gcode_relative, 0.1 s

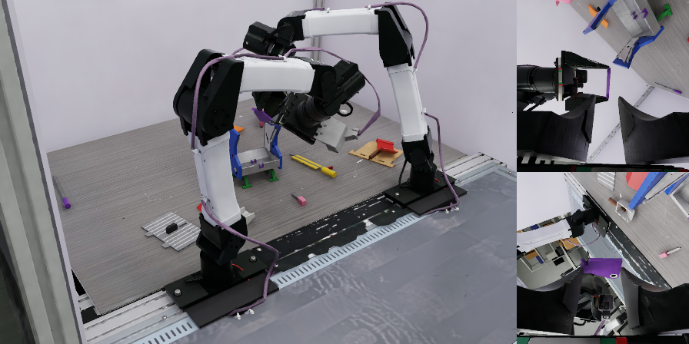R 234 25 220, -28 74 -61, 16 -59 -79, 52. L 173 23 235, 78 -21 -59, -27 73 -62, 34. Camera -726 720 745, 71 -50 -50, -58 -82 0

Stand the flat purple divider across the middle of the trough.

T1 G91 G1 X0.0 Y0.0 Z0.0 A0.0 B0.0 C0.0 S11.4
T2 G91 G1 X0.3 Y-0.3 Z0.6 A-0.1 B0.0 C0.1 S33.0
